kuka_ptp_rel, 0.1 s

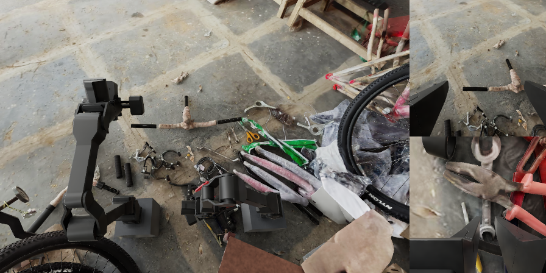R joints 86 129 38 3 5 63, 28 -19 31, 8 3 -100, 40 -92 0, 17. L joints 0 69 74 -44 -1 0, 350 269 486, 77 1 -63, 0 -100 -1, 86. Camera -132 -4 1119, 46 -3 -89, -5 -100 1

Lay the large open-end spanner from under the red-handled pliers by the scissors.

R: PTP_REL {A1 0.00, A2 0.39, A3 0.08, A4 0.32, A5 0.00, A6 -0.01}
R: GRIP(16.8)
